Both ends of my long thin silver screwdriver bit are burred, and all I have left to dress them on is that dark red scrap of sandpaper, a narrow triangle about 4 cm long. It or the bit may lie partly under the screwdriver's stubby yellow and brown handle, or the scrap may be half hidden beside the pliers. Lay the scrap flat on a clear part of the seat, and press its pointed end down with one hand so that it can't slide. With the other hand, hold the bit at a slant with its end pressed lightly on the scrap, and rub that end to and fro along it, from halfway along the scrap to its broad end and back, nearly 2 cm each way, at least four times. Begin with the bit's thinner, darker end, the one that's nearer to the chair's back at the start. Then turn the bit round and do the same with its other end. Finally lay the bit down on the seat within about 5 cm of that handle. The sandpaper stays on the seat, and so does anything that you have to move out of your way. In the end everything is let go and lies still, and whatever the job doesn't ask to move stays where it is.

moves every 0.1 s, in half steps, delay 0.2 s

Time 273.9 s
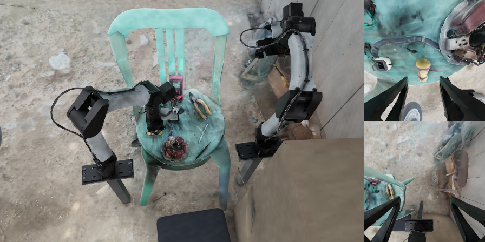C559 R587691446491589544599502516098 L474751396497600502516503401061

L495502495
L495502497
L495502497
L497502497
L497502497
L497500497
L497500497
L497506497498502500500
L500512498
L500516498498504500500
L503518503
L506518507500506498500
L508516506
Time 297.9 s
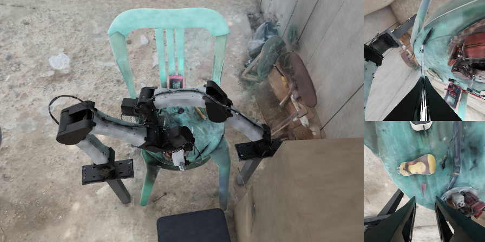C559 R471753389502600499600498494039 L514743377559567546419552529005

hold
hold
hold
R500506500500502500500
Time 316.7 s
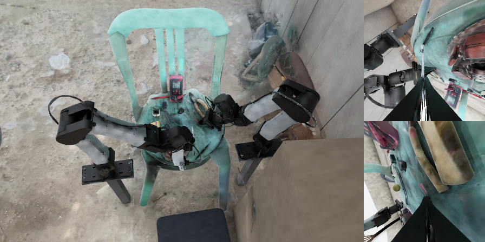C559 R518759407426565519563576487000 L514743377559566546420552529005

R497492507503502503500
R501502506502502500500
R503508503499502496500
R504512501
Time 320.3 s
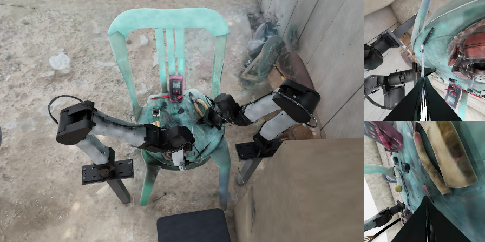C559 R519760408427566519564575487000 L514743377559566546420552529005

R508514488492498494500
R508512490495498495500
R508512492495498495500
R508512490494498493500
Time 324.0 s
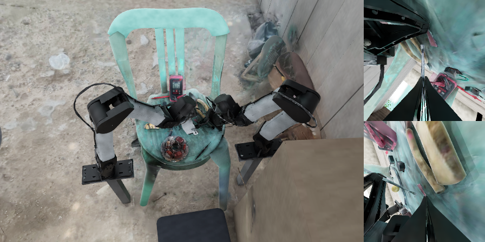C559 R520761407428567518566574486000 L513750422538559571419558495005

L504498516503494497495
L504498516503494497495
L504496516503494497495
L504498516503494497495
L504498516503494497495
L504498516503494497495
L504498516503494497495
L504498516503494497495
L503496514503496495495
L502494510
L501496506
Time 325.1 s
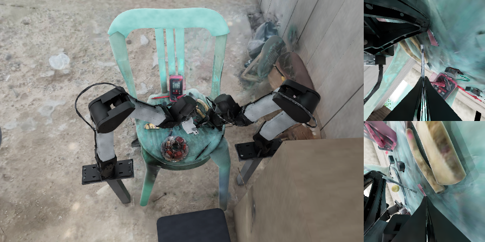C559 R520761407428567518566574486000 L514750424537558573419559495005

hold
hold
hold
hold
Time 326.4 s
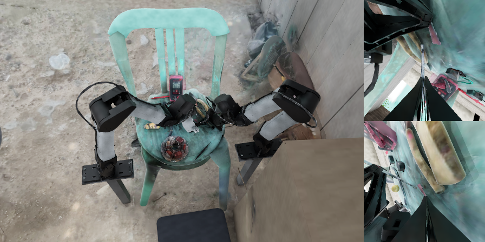C559 R520761407428567518566574486000 L513751425539559571421560493005

L507502494
L507502494
L507502494
L505502495
L505502497
L503502497
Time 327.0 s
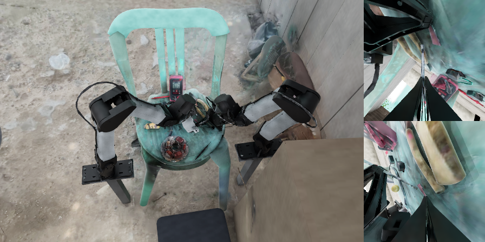C559 R520761407428567518566574486000 L514751425539559571421561494005

hold
hold
hold
L496504499498500502495
L490506500499498506495
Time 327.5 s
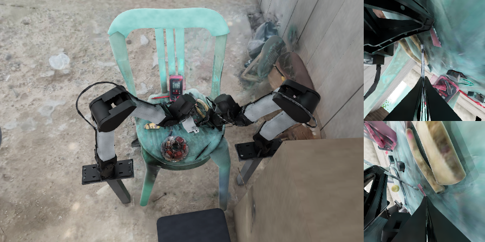C559 R520761407428567518566574486000 L514751424540559570421561494005

L486510501500496508495
L482512500500494510495
L480514501500494510495
L476514501500494510495
L478514501500494510495
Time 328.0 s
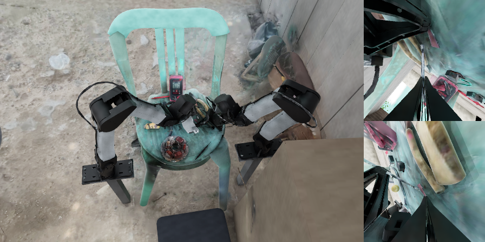C559 R520761407428567518566574486000 L513752424539560570420559493005

L477514499500494510495
L477516497498496511495
L479516497498496511495
L479518497498496511495
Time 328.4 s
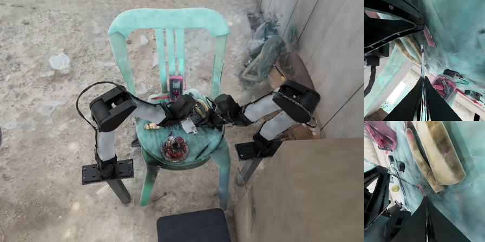C559 R520761407428567518566574486000 L512753424537561570419558492005

L479516497498496511495
L478516495498496511495
L478516495496496511495
L478516495496498511495
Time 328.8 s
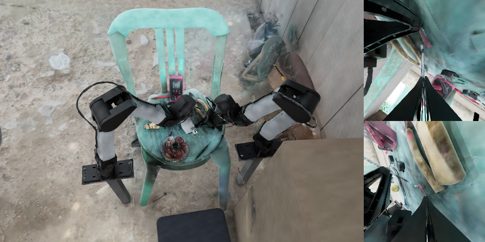C559 R520761407428567518566574486000 L512753424536562570418556492005

L478516495496498511495
L478518493496498511495
L476520493497498513495
L500500500500500500495
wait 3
L506508488496506501495
L513514475490510500495
L516514472487514499495
L520516469487516497495
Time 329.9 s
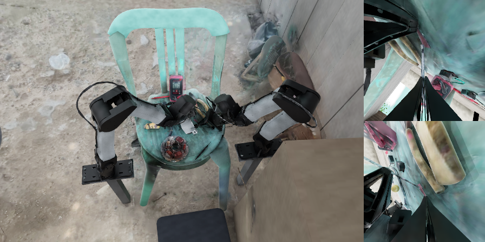C559 R520761407428567518566574486000 L512754424536563569418556492005

L515514474487512499495
L511514477490510500495
L493512489497502507495
L478510501503492512495
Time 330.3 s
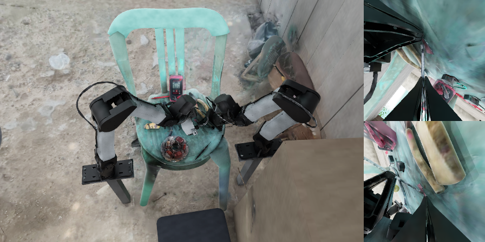C559 R520761407428567518566574486000 L514754422541565565419558493005

L469508507507488515495
L464506512510484518495
L463506510510486518495
L467506508508488517495
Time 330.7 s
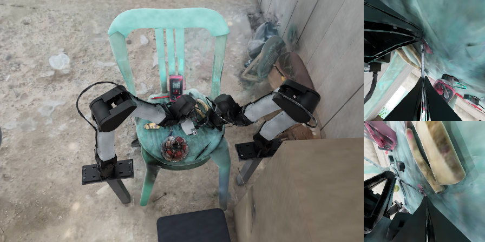C559 R520761407428567518566574486000 L512754423537564568418556492005

L472508504505490515495
L477510499503494514495
L495512489497502507495
L511514477492512500495
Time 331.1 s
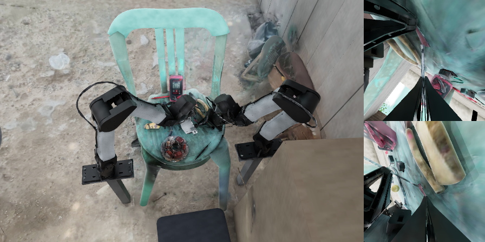C559 R520761407428567518566574486000 L511754425533563571417555490005

L520516471487516497495
L525516466484520493495
L522516468487518495495
L515514474489514498495
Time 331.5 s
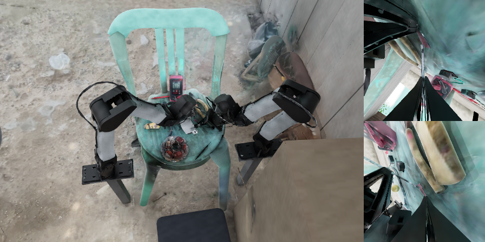C559 R520761407428567518566574486000 L513754423538564567418557492005

L497512486497504505495
L480510501505494511495
L471508507507488515495
L464506512510486516495
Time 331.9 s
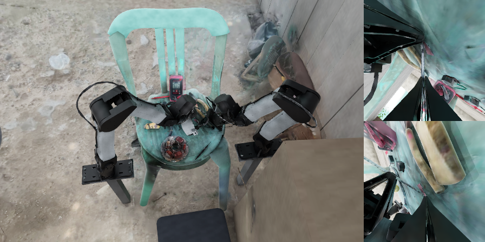C559 R520761407428567518566574486000 L514754422540565565419558493005

L465506510510486516495
L469506507508488517495
L474508502505492515495
L477508499505494513495
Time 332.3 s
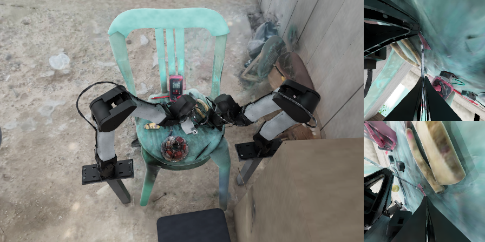C559 R520761407428567518566574486000 L511754424534563570417555491005

L495512489497504505495
L512514479492512500495
L522516470487518497495
L527516463484520493495
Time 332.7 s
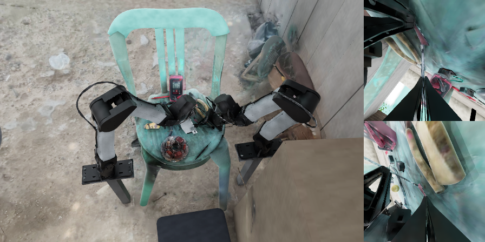C559 R520761407428567518566574486000 L511754424533563570417555490005

L522516468487518495495
L515514474489514498495
L495512489497504505495
L479510499505494511495
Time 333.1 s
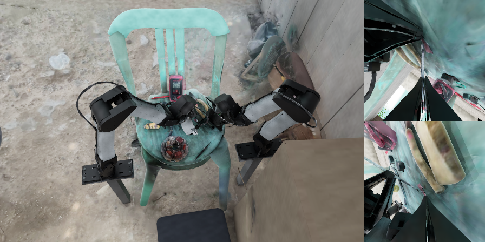C559 R520761407428567518566574486000 L514754422540565565419558492005

L471508507509490514495
L465506510512486518495
L465506510510488516495
L469508507507490515495
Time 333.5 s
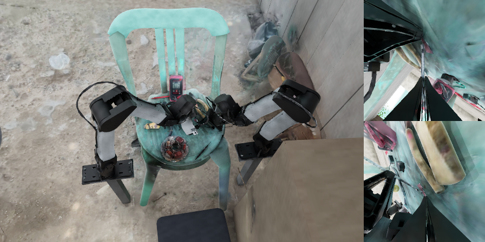C559 R520761407428567518566574486000 L512754423536564568418556491005

L476508501505492513495
L479510497505494511495
L497512486497504505495
L512514479491512498495
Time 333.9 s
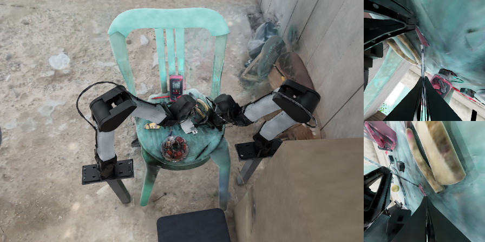C559 R520761407428567518566574486000 L510754425533563571417555490005

L522516470487518495495
L527516465484520493495
L522514468487518495495
L515514474491514498495
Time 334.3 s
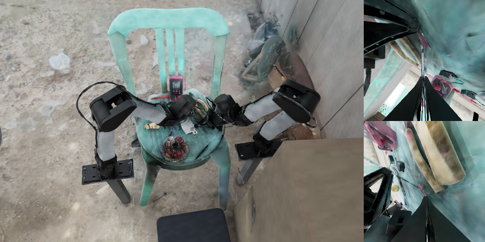C559 R520761407428567518566574486000 L513754423538564567418557492005

L497512486497504505495
L479510499505494511495
L471508507509490514495
L464506512512486518495
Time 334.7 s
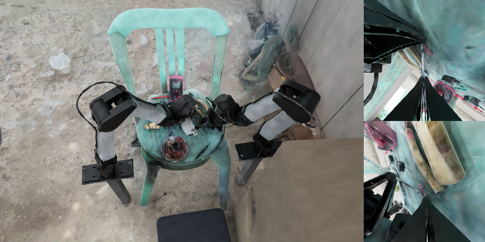C559 R520761407428567518566574486000 L514754422539565565419557492005

L465506510510486516495
L469508507507490515495
L476508501505492513495
L479510499505494511495
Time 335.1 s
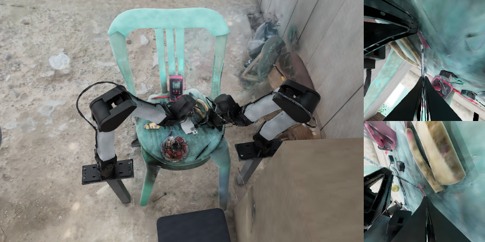C559 R520761407428567518566574486000 L511754424534563570417555490005

L497512486497504505495
L514514478491512498495
L522516470487518495495
L527516465484522493495
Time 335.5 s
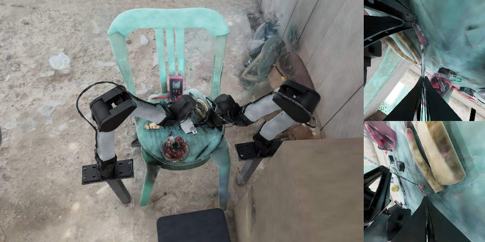C559 R520761407428567518566574486000 L511754425533563571417555490005

L522516468487518495495
L516514472489514498495
L497512486499504504495
L480510501505494511495
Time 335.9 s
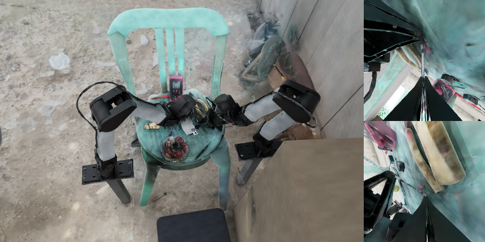C559 R520761407428567518566574486000 L514754422540565565419558492005

L469508509509488514495
L464506512512486518495
L465506510510488516495
L469508507507490515495
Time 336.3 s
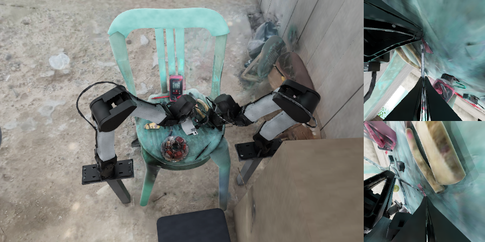C559 R520761407428567518566574486000 L512754423536564568418556491005

L476508501505492513495
L479508497505496511495
L497512486497504505495
L511514477492512500495
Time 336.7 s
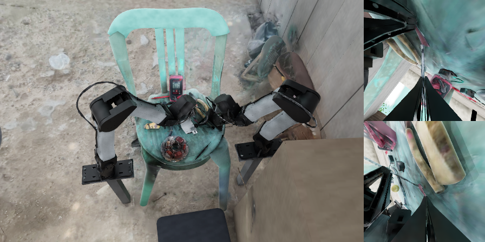C559 R520761407428567518566574486000 L510754425533563571417555490005

L522516468487518497495
L527516465484520493495
L522514468487518495495
L515514474489514498495
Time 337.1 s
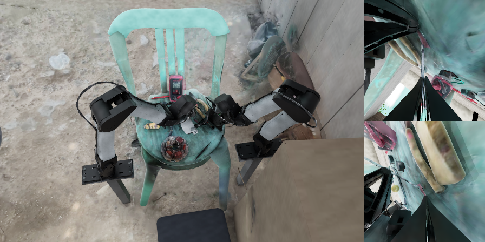C559 R520761407428567518566574486000 L513754423538564567418557492005

L504508489496506499495
L496504501500500500495
L494504501
L496504501
